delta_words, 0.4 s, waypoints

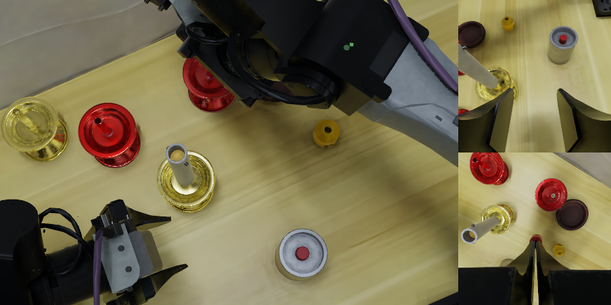R -4 702 261, -46 82 34, 58 -1 81, 2. L -67 789 83, 88 33 35, 36 5 -93, 52. Camera 958, 0 97 23, 100 0 0

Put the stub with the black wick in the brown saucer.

R right 57 down 101 away 83 tipaway 1 ccw 19 tipleft 4 close 2 L right 100 down 8 near 12 tipnear 10 cw 7 tipleft 29 open 1
